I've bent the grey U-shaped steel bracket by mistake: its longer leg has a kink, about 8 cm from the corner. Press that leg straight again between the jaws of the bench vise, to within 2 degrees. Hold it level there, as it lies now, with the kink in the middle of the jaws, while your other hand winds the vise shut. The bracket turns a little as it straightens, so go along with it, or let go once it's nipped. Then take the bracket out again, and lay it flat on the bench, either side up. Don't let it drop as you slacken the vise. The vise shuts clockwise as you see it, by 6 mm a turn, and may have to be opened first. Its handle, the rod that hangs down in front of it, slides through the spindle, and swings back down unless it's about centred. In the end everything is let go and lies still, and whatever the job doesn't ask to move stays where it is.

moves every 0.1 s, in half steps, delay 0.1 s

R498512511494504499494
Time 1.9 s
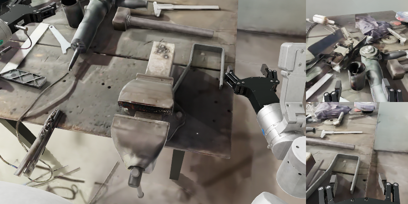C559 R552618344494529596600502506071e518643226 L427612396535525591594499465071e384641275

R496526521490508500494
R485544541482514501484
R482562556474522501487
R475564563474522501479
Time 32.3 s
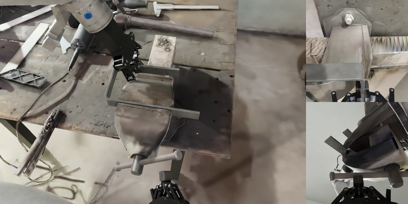C559 R506630288496482598440579512000e526588166 L492614340545589494514500599005e391535317

R521570506492508491500
R516534530497504496500
R511504551e488546512
R505462538508496509500e495518505
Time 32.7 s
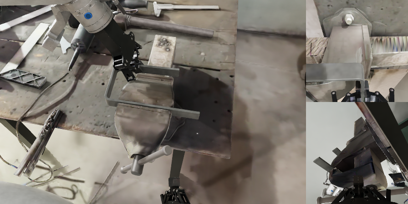C559 R510641291500488599444582510000e524594167 L492614340545589494514500599005e391535317

R503434518513496516500
R485422505512492512500
R470416503512488508500
R437412509512484498500
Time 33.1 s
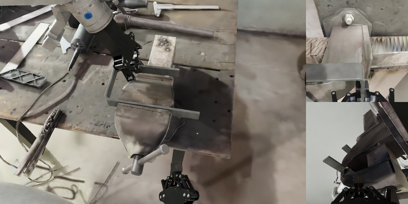C559 R510630295498481598437577514000e523594167 L492614340545589494514500599005e391535317

R409412514512480488500e491490494 L500500498
R389440518511480482500e478518500
R378466522510482476500
R386510523506486475500
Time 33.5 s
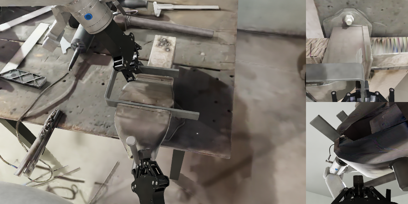C559 R488618298481478596447585509000e521596167 L491615340545589494514500599005e392535317

R398536522503490473500 L500496498
R431548512502494479500 L500496500
R460542503502496487500 L500496500
R490534467501498494514
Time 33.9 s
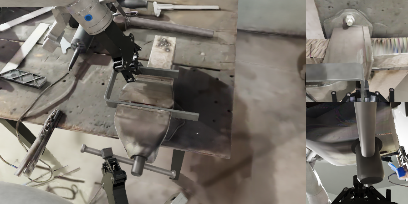C559 R475627300474480595460591508000e517603169 L491615340545589494514500599005e392535317

R507528436502498498511
R508528430498498498533
R505524440498496500526e509458484
R500510467500498500517
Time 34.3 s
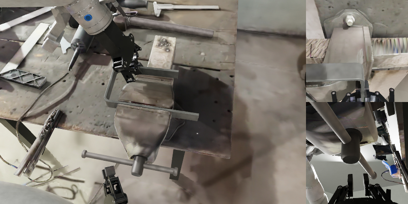C559 R476633289474480594462592508031e518599167 L491615340545589494514500599005e391535317

R498502488
R498494498
R498494498
R496494499
R496494499
R498494498
R498496500
hold
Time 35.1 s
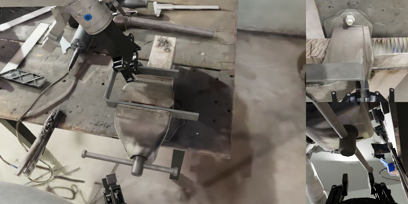C559 R476634287473481594462592508034e518597166 L491615340545589494514500599005e391535317

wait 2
L502488500
L502476500
L502464500
L500458500
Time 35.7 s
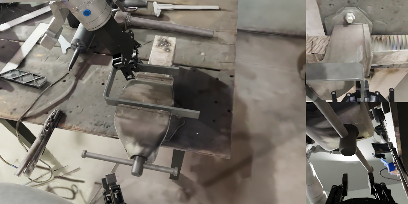C559 R476634287473481594462592508034e518597166 L491611340545589493514500599005e391533316

L491462504500492500495
L479468510502482500495
L454482527504462501495
L438492528502448500495
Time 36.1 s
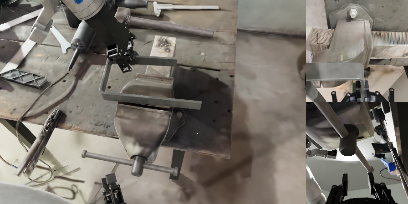C559 R476634287473481594462592508034e518597166 L489605339545589497504501600005e387531314

L426500530502442502495
L424500530504440501495
L421500533505440503495e459460451
L417500533504440501495e466456447
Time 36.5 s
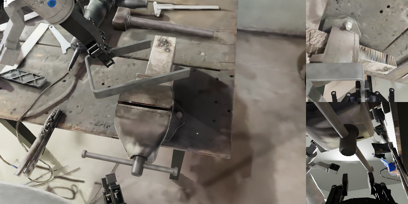C559 R476634287473481594462592508034e518597166 L475605343543589515463502593005e376528309

L415498538505438503495
L413498536503438504495
L421512533505440503495
L424526532505438503495e479506494
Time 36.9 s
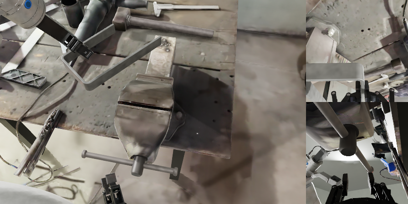C559 R476634287473481594462592508034e518597166 L460605348532590531427502569005e371521300

L445570522503442504495e499526531
L470606512500446500495
L482630499498454502495
L486634501499458504495e554560576
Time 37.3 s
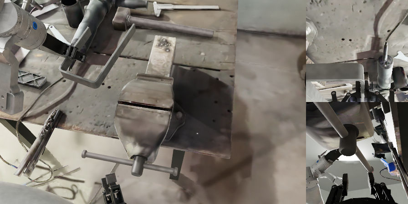C559 R476634287473481594462592508034e518597166 L452619352517589543406502533005e373525304

L490624500499472504495e541574572
L495612497496486503495
L496590501499494504495
L492576503
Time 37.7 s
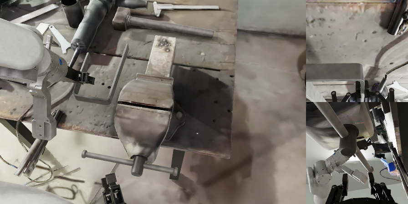C559 R476634287473481594462592508034e518597166 L451644352508590544401501516005e381537316

L495550505e496552525
L493532505e485548519
L496524503
L497520505
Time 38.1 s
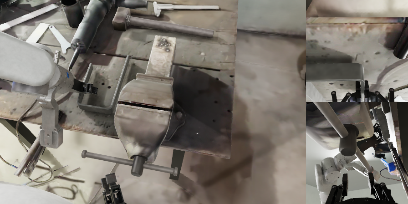C559 R476634287473481594462592508034e518597166 L450651352507590543401500516005e383544320

L495512507
L495506505e494512503
L495504505e492512503
L495504505
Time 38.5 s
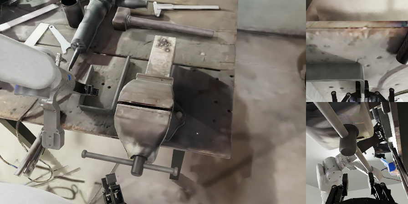C559 R476634287473481594462592508034e518597166 L451652352507590544401500516005e383546321

L495502505
L495502505
L494502503
L496502503
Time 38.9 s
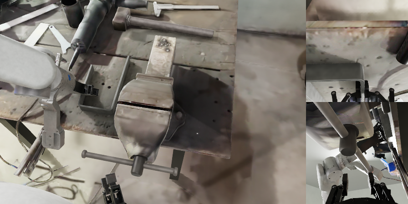C559 R476634287473481594462592508034e518597166 L451652352507589544401500516005e382546321

L496502503
hold
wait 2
L498502500500500500518
L498502498500500500518
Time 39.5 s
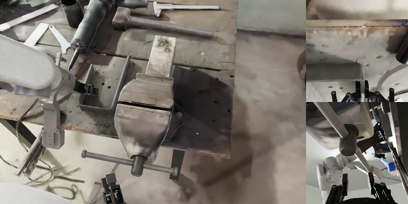C559 R476634287473481594462592508034e518597166 L450652353507589544401500516006e382547321

L500500498500500500515
L502500498500500500505
hold
hold
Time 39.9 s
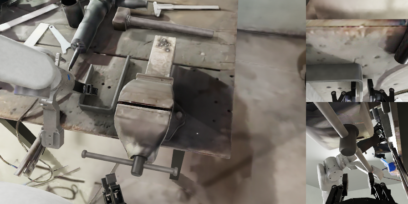C559 R476634287473481594462592508034e518597166 L450653353507589545401500515020e382546321

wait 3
L500484500
L500468500
L502446500502500498508
L502436498502500498508e470478483
L498424488502502500525e467472477
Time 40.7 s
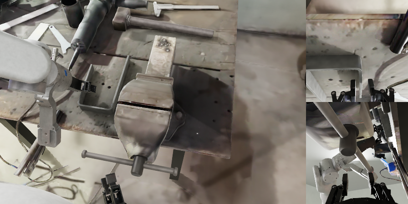C559 R476634287473481594462592508034e518597166 L450646351506590544401500515023e380543319

L498416480502500500522
L499428484502500498524
L501444492502502498514
L499472496502500500508
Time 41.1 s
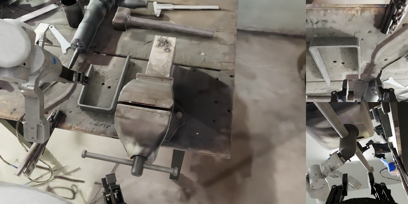C559 R476634287473481594462592508034e518597166 L449633348507590544401500516050e375538315

L500486502e503484491
L500496502e503488493
L498496502
hold
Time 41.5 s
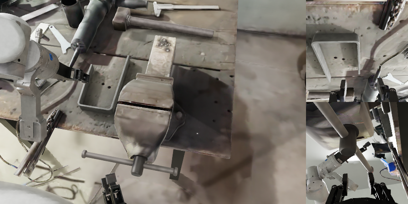C559 R476634287473481594462592508034e518597166 L449630347507589545401500516054e374536314

hold
hold
hold
hold
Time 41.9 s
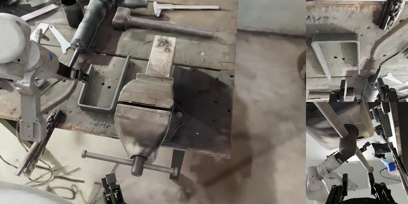C559 R476634287473481594462592508034e518597166 L449630348507589545401500516054e374536314

hold
hold
hold
hold
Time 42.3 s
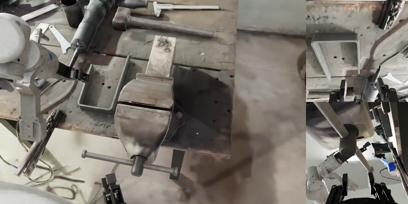C559 R476634287473481594462592508034e518597166 L449630348507589545401500516054e374536314

hold
hold
hold
hold
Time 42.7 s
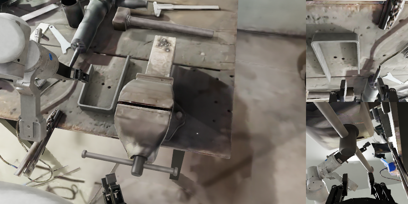C559 R476634287473481594462592508034e518597166 L449630348507589545401500516054e374536314

done
